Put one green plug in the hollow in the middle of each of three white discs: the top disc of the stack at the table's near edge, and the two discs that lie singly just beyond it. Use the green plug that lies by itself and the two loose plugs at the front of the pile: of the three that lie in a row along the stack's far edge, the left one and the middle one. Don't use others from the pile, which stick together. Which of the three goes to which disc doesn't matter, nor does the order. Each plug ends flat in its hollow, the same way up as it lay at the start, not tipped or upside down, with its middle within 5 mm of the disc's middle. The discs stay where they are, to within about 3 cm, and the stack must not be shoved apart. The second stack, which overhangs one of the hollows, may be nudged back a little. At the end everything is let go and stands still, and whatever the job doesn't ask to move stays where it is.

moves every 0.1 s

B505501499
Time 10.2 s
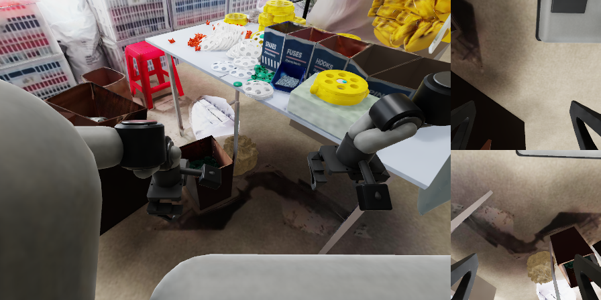C546 R558601317501600501400501499089e619535260 L468615316500600497500497400089e413526267

B510502502
B515503503
B518504504
B518504504
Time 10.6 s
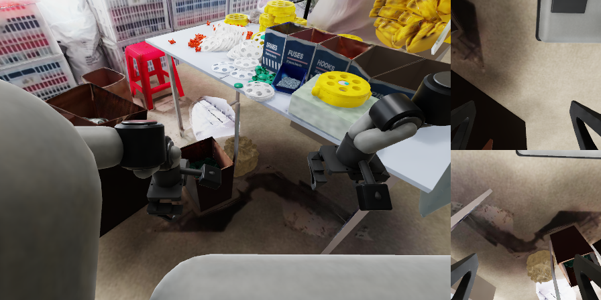C546 R561602326501600501400501498089e623536268 L472616323500600497501497400089e417527273

B519504504
B518504504
B519504504
B519504504
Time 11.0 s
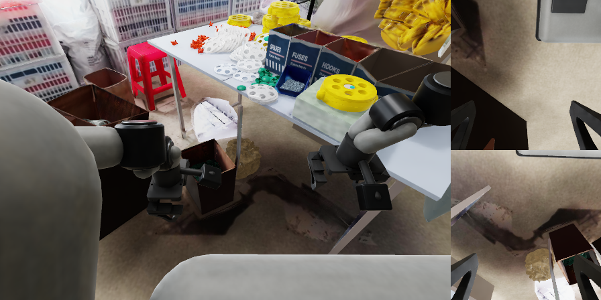C546 R558603318501600501400501497089e620537262 L469617315500600497502497400089e414528264

B519504505
B519504505
B518505505
B518505504
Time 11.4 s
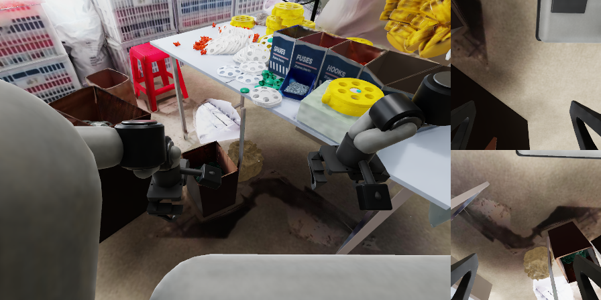C546 R562604326501600501400501497089e624538270 L472618323500600497501497400089e417530273

B518505504
B519504504
B519504505
B519504505
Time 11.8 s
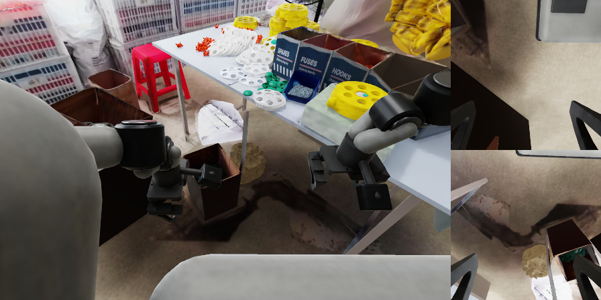C547 R560606323501600501400501498089e621540266 L470620320500600497501497400089e415531270

B519504504
B519504504
B519504504
B519504504
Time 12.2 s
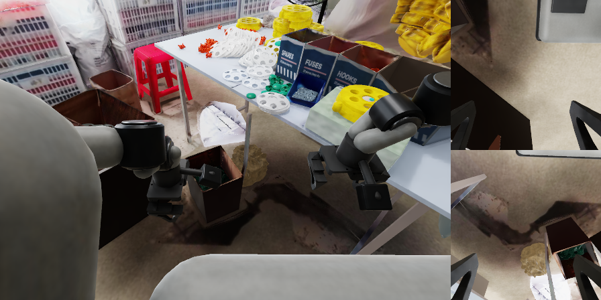C546 R561604320501600501400501499089e622538263 L471618318500600497500497400089e416529269

B519505505
B518505505
B518505505
B518504504
